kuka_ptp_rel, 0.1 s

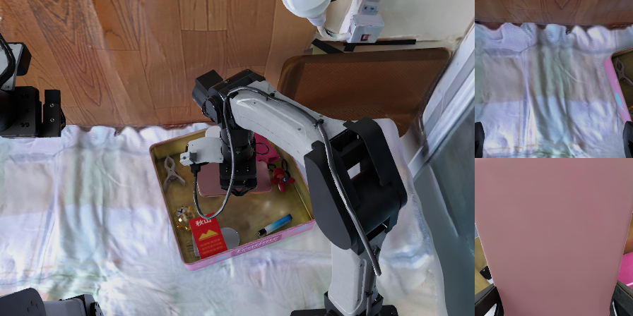R joints 32 107 84 -69 0 -56, 285 -46 106, -2 -1 -100, 100 -2 -2, 74. L joints 13 77 99 -84 5 12, 275 278 325, 48 2 -88, 1 -100 -2, 98. Camera -116 -23 823, 53 -3 -85, -5 -100 0

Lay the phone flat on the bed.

R: PTP_REL {A1 -0.03, A2 0.06, A3 0.06, A4 -0.09, A5 -0.02, A6 0.00}
R: GRIP(63.5)
